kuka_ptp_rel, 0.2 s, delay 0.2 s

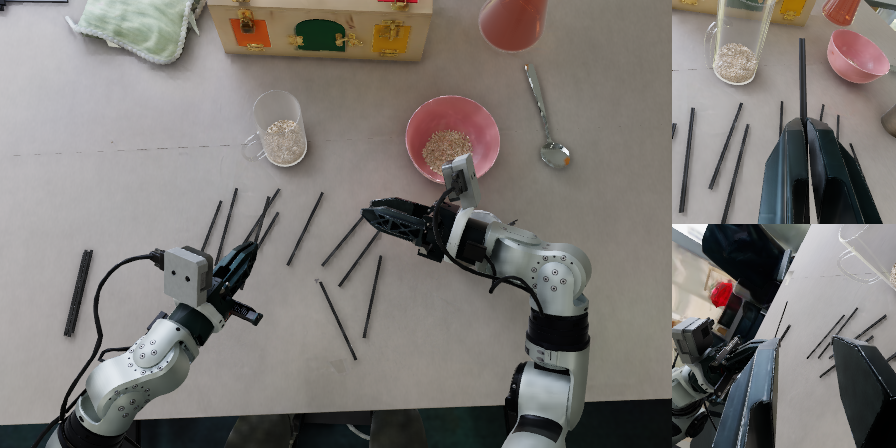R joints -51 -33 -2 15 89 75 11, 338 -32 182, 32 93 -16, 46 -30 -84, 27. L joints -8 54 6 -41 -91 41 25, 293 120 142, 82 -46 -35, -35 -88 34, 3. Camera 158 2 860, 23 2 -97, 4 -100 -1

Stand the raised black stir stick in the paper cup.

R: PTP_REL {A1 -1.21, A2 1.62, A3 0.06, A4 1.94, A5 2.57, A6 0.39, A7 -2.84}
R: GRIP(27.9)
L: PTP_REL {A1 -1.41, A2 0.20, A3 -0.19, A4 -0.02, A5 -0.52, A6 0.38, A7 -1.72}
L: GRIP(0.0)
